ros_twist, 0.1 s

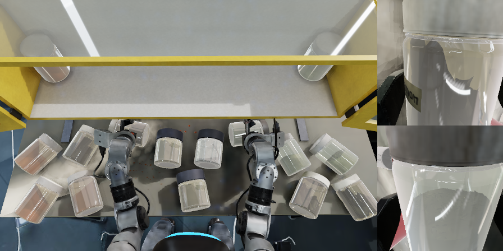R 418 -165 39, 64 5 -77, -76 -14 -64, 79. L 401 224 38, 63 11 -77, 77 -9 63, 80. Camera 90 7 805, 41 3 -91, 6 -100 0

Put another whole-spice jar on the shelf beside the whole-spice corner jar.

right_twist: {linear: {x: -0.017, y: 0.010, z: 0.061}, angular: {x: 0.00, y: 0.00, z: 0.00}}
right_gripper: {position: 0.050}
left_twist: {linear: {x: -0.017, y: -0.002, z: 0.073}, angular: {x: 0.03, y: -0.02, z: -0.02}}
left_gripper: {position: 0.050}
